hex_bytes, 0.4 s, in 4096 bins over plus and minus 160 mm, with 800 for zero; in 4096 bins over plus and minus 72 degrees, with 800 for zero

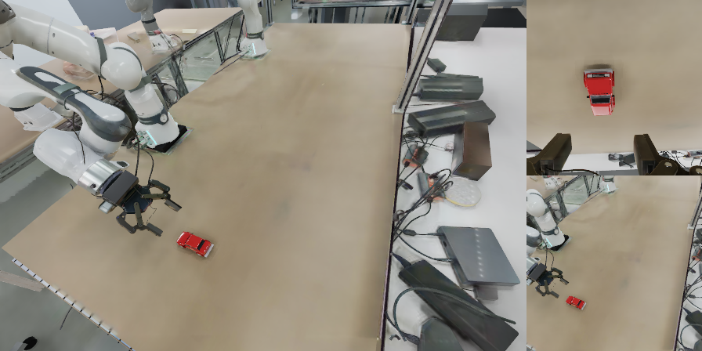R -331 536 313, 67 68 -29, 41 -2 91, 65. Camera 647, -9 75 65, 99 11 0

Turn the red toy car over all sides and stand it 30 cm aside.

7FF8017FF7FF7FC7FB000
